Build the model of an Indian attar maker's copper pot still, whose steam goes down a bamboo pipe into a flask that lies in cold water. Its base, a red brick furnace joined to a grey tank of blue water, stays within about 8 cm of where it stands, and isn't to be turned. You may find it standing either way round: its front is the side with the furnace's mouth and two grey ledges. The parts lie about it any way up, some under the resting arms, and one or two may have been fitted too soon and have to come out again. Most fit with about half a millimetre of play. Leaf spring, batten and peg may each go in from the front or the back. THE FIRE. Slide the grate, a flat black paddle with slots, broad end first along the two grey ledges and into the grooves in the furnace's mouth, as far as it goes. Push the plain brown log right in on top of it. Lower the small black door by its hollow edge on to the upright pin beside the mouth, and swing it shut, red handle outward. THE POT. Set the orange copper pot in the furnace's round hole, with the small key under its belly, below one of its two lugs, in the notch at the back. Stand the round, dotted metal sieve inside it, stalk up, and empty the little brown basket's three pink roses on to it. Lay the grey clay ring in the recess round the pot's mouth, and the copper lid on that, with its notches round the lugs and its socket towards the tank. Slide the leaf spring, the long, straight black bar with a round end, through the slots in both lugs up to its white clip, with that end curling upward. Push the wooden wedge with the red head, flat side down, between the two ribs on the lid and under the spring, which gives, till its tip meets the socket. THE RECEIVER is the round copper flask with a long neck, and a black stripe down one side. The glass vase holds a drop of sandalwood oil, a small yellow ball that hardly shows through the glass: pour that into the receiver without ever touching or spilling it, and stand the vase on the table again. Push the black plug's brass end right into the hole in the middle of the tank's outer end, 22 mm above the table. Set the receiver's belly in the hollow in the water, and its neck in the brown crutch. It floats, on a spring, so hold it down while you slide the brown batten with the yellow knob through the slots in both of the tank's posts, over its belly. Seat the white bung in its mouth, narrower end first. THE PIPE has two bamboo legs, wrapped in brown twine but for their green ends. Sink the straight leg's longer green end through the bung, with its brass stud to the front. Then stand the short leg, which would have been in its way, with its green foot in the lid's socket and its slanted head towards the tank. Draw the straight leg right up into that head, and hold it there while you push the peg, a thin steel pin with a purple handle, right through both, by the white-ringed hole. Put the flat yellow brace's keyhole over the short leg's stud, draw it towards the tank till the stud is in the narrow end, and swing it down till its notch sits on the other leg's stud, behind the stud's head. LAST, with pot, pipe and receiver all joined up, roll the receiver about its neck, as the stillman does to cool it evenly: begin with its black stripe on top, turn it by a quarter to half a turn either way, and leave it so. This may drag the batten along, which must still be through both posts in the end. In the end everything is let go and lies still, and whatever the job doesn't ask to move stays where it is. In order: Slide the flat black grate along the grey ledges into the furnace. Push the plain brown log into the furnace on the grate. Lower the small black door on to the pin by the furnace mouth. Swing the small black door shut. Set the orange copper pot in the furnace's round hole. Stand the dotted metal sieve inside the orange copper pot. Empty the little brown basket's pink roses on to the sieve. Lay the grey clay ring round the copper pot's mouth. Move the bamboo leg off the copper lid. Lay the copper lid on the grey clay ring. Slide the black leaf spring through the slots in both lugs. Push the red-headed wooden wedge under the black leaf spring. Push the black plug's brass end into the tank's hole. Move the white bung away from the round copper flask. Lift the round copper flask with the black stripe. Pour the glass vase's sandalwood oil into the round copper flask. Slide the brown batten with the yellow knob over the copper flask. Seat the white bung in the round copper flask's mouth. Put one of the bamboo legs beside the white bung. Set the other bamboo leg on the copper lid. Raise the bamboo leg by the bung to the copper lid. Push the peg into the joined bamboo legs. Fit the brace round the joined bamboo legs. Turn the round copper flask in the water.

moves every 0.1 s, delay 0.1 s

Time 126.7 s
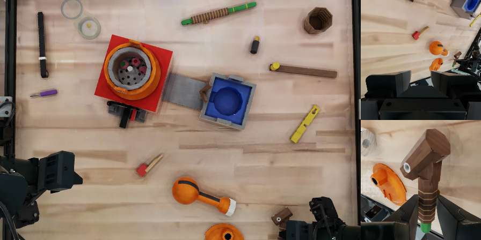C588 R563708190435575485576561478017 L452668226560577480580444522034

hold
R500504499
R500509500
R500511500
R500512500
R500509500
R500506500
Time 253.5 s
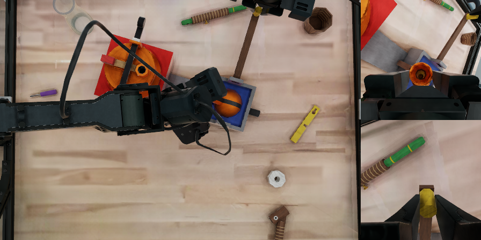C588 R545694318497600492596500471014 L514691273553579530573439531038

R502500507
R502500506499500501490
R500500503
hold
hold
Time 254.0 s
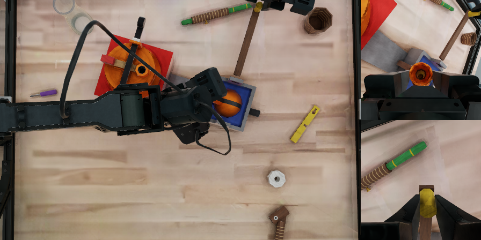C588 R546694320496599490596501471014 L514691273553579530573439531038

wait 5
R500501498
R499500496
R499500496
R499499497
hold
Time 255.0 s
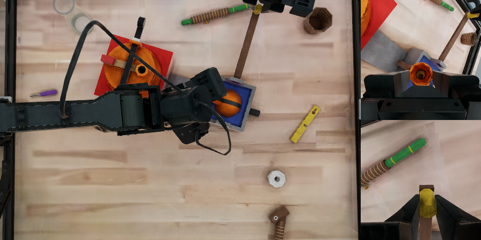C588 R546694319496599489596500472014 L514691273553579530573439531038

R499500499
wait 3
R500501500
R500500500
R501500499
hold
R500499499
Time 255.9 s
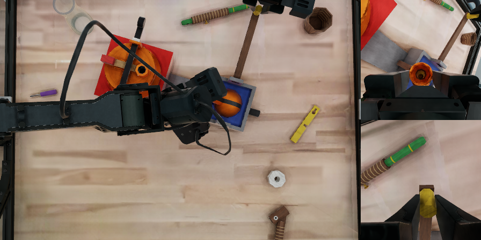C588 R546694319496599489596501471014 L514691273553579530573439531038

R500499499
R499498500
R499499500
R498500500
R498501499
R499502499
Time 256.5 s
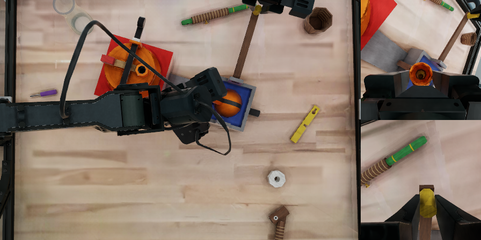C588 R545694318496599490596501471014 L514691273553579530573439531038

R501502499
R502502498
hold
R502500499
R501499499
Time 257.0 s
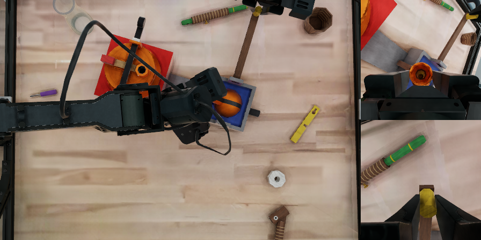C588 R546695318496599490596501471014 L514691273553579530573439531038

R500497499
R499497500
R498498500
R498499499
R499502498
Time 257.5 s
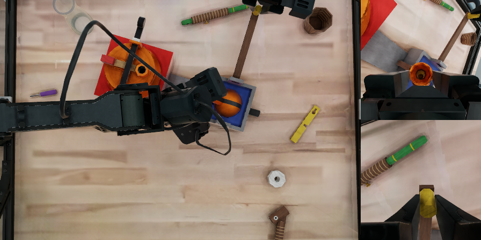C588 R545694318496599490596501471014 L514691273553579530573439531038

R499502496
R498502493
R498501492
R497501491
R498501492
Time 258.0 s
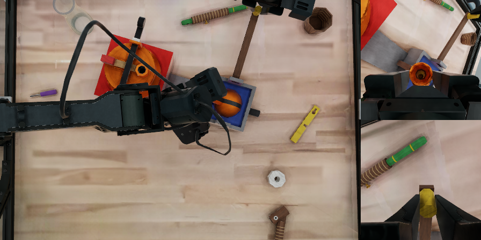C588 R545694318496600493596502471015 L514691273553579530573439531038

R498501493
R498502494
R498502494
R498502494
R498502494
R497501494
R497501494
R498501494
R498502494
R498501494
R498501494
R498501494
R499501498
R500502502498499499490
R501501505
R503500508499499499490
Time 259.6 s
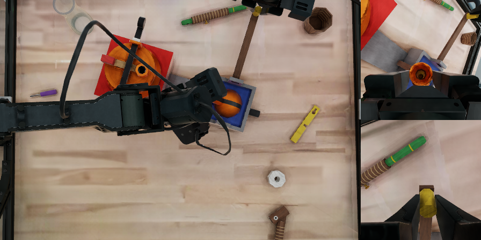C588 R545694318497600491596500471015 L514691273553579530573439531038

R503499507
R502500505
R501500503
hold
hold
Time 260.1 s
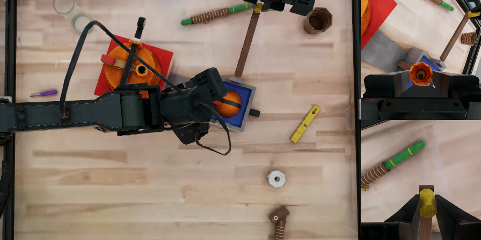C588 R546694320497599490596499471015 L514691273553579530573439531038

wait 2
R499500499
R499500498
R499500497501500501490
R499500497
R499500498
R499499497
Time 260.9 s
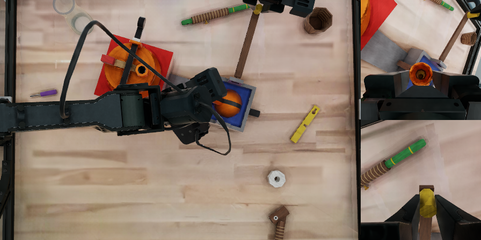C588 R546694319497599490596500472015 L514691273553579530573439531038

R499500498
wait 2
R500500499
hold
R500501499
hold
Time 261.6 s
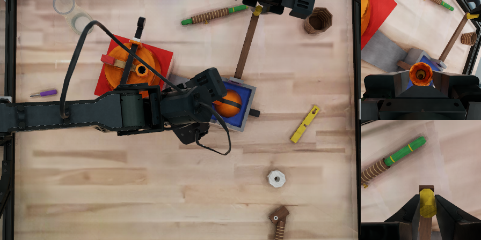C588 R546694318497599490596500472014 L514691273553579530573439531038

R501500499
hold
R501499499
R500499499
R499498500
R499499501
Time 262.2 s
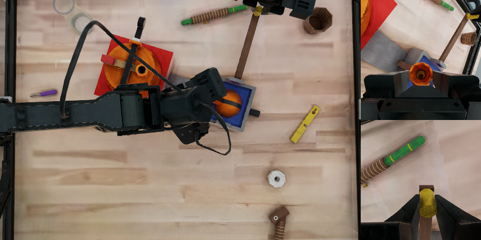C588 R546694318497599491596501472014 L514691273553579530573439531038

R498500500
R498501500
R499502500
R501502499
R502502499
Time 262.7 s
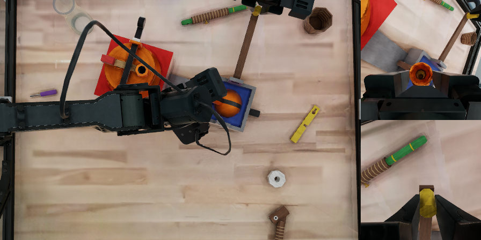C588 R545694318497599490596500472014 L514691273553579530573439531038

R502501499
R502499499
R501498499
R501497499
R499498500
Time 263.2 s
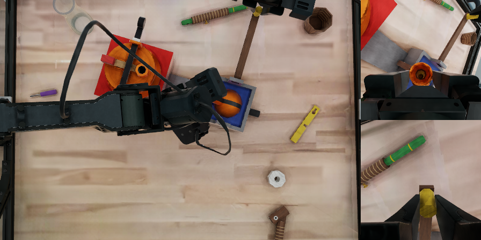C588 R546694318497600491596501472014 L514691273553579530573439531038

R498498500
R497499500
R497501500
R498502500
R499503500
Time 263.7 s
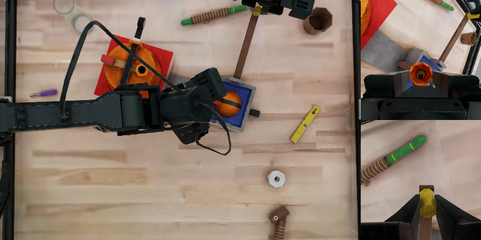C588 R545694318497600491596501472014 L514691273553579530573439531038

R501502498
R501500496
R500499495
R500501493
R498501493
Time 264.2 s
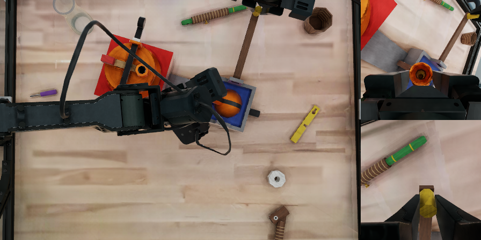C588 R545694318496600492596501471015 L514691273553579530573439531038

R497501492
R497501492
R499500498
hold
hold
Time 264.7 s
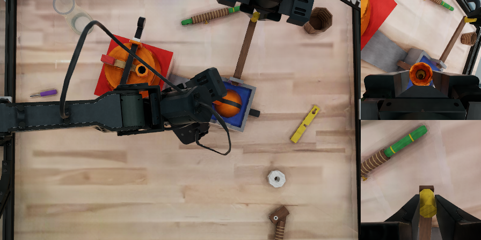C588 R544694315497600491596500472015 L514691273553579530573439531038

hold
R499500494501501500508
R497501488502500499500
R494501479
R492501475
R492501473
R492501473
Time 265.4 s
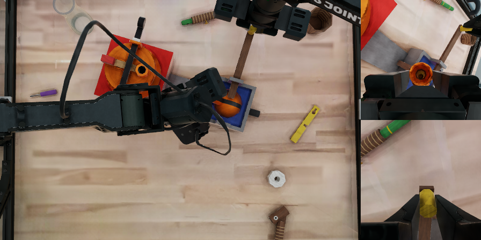C588 R542694305498600492596500472015 L514691273553579530573439531038

R492501474
R491500474
R492500474
R491500474
R492500476
